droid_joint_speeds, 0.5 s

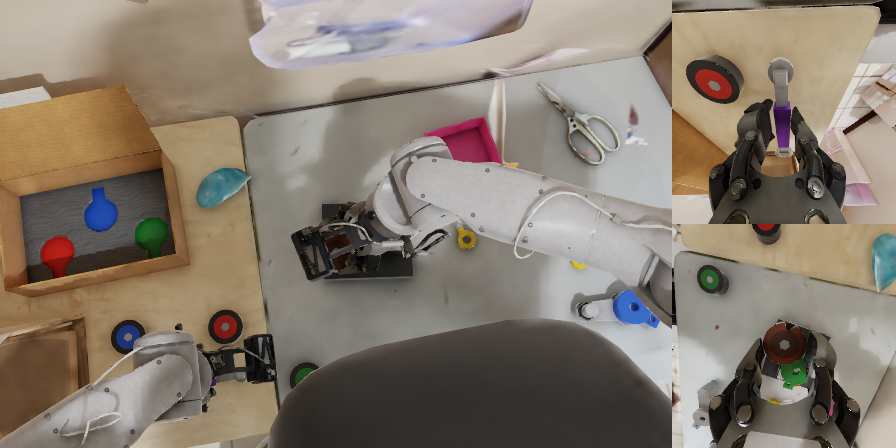R joints -19 -61 -1 -83 -39 -41 39, 371 4 113, -11 50 -86, 98 21 0, 56. L joints 55 -32 -15 -115 60 -27 -64, 217 236 43, 0 0 -100, -100 1 0, 22. Camera 183 36 1088, 23 -4 -97, -16 -99 0

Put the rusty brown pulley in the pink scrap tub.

[0.04, 0.23, 0.05, 0.02, 0.04, -0.05, -0.06, 0.87, 0.00, 0.00, 0.00, 0.00, 0.00, 0.00, 0.00, 1.00]
